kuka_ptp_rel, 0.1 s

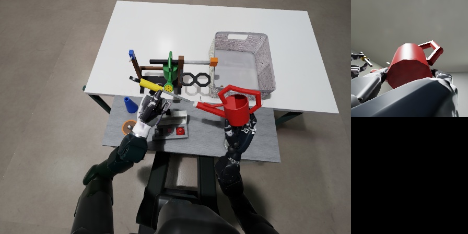R joints -9 -7 32 -30 -1 1 -47, 375 -110 262, 48 47 75, 54 -82 17, 69, tips -15 66 176, -16 150 183, -23 96 122, -42 99 120, -60 102 115. L joints -22 25 -24 -42 -78 -5 42, 392 132 349, 25 -46 85, 96 2 -28, 17, tips -4 103 167, -6 142 178, 4 105 117, 24 109 118, 42 111 116. Camera 171 60 717, 36 6 -93, 13 -99 -1

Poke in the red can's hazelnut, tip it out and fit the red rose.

R: PTP_REL {A1 0.65, A2 1.38, A3 0.10, A4 -0.37, A5 1.53, A6 0.08, A7 -0.52}
R: GRIP(23.5)
L: PTP_REL {A1 0.13, A2 0.26, A3 0.24, A4 -0.19, A5 0.03, A6 0.03, A7 -0.11}
L: GRIP(0.0)
